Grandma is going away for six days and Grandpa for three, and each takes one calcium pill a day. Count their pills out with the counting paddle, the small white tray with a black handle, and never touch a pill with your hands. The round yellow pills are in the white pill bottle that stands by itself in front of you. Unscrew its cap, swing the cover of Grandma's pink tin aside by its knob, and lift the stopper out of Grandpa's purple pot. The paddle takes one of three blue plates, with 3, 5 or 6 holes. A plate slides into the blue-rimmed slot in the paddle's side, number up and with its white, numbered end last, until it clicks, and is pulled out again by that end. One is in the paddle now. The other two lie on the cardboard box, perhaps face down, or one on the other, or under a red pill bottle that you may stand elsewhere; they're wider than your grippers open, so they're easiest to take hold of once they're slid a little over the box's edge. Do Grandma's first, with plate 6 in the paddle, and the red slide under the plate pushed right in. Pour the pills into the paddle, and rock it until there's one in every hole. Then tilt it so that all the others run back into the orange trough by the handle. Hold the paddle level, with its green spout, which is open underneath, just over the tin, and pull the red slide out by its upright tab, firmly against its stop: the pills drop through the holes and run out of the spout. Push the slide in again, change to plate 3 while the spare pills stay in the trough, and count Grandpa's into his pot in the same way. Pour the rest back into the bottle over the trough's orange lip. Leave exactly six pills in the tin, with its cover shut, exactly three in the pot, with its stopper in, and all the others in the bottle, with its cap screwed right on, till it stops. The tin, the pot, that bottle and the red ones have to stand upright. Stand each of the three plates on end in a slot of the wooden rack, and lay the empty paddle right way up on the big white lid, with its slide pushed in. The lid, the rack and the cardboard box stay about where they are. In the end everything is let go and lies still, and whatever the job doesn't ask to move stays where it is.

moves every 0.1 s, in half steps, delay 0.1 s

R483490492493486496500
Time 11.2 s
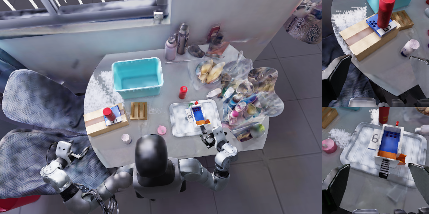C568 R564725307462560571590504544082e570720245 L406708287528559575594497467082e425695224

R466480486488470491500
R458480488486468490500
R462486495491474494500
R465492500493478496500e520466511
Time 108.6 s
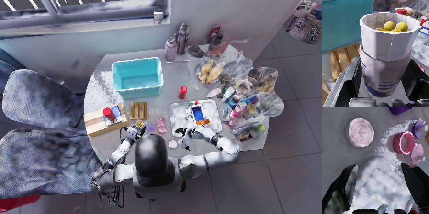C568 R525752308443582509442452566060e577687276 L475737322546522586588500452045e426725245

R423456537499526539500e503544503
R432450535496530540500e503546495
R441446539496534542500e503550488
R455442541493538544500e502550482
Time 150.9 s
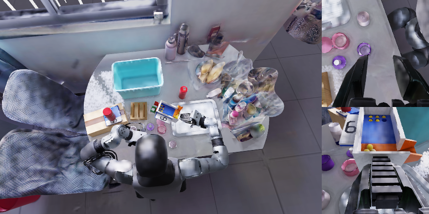C568 R530737332411531533536503593022e573715270 L481725291558580486478498403035e421700275

R496500499 L499484506
R496500499 L499484504e496482493
R496500499 L497484503e494482490
R496500499 L499486504
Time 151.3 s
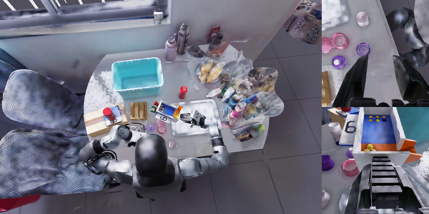C568 R530737332411531533536503593022e573715270 L481724290558581486478499402035e421698275

R496500499 L501486502
R496500499 L499486504
R496500499 L499486506503496497500
R496500499 L499486506
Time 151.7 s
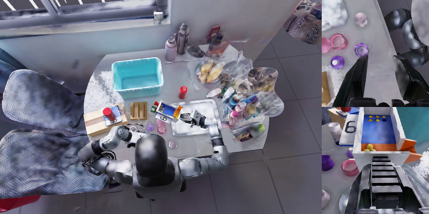C568 R530737332411531533536503593022e573715270 L481723289558580485478498403035e420697274

R497500497 L500488508
L500488510
L500492510
L499492512
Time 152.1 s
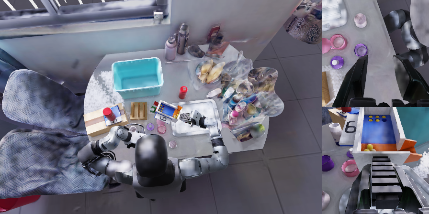C568 R530736332411530533536502593022e573715270 L481722289558580485478498403035e420697273

L499492512
L499492512
L499492512
L499492512
L499492512
L499492512
L499492512
L500492510
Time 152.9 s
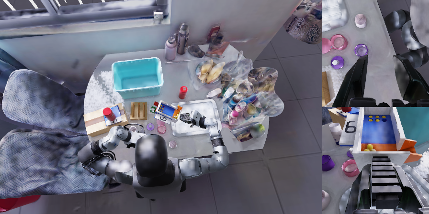C568 R530737332411531533536502593022e574715270 L481722289559580485478498402035e420697273

L501494506
L501498504
hold
hold
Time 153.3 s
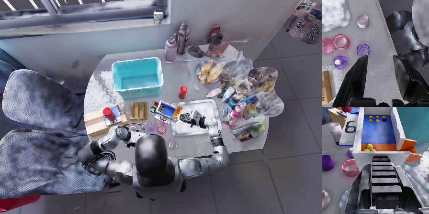C568 R530737332411531533536502593022e574715270 L481721290559580487479499402035e420696273

R493490502496500485490
R488478505491500471490
R484468506486500464490
R480466505484502465490
